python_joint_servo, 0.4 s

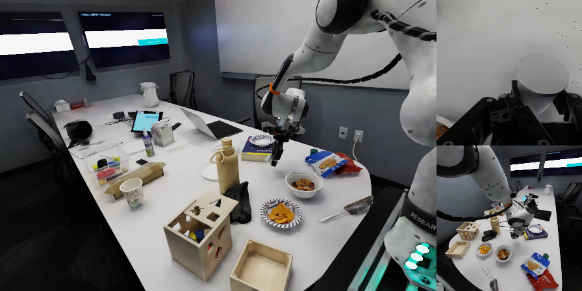R joints -29 42 3 -109 31 144 86, 552 -209 67, 10 32 -94, 66 -73 -18, 41. Camera 19 524 594, 72 -55 -42, -64 -76 -10
arm.servo_j([-0.501, 0.741, 0.053, -1.908, 0.538, 2.520, 1.499])
arm.gripper.move(0.041)

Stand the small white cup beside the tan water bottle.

arm.servo_j([-0.831, 0.891, 0.367, -1.845, 0.748, 2.376, 0.873])
arm.gripper.move(0.000)
